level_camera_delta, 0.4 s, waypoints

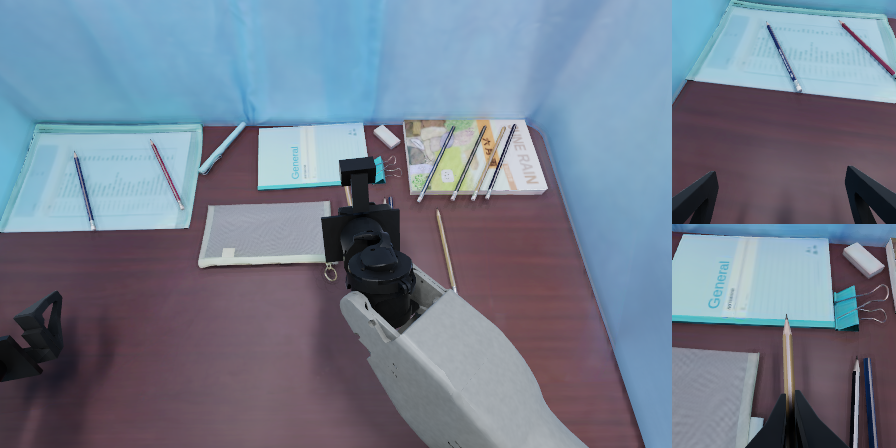R 27 481 250, -9 64 76, 99 -1 13, 6. L -412 464 99, -15 51 85, 98 0 18, 79. Camera 553, 0 90 43, 100 0 0

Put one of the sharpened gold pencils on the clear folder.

R349492547500483501494 L500500500500500500502
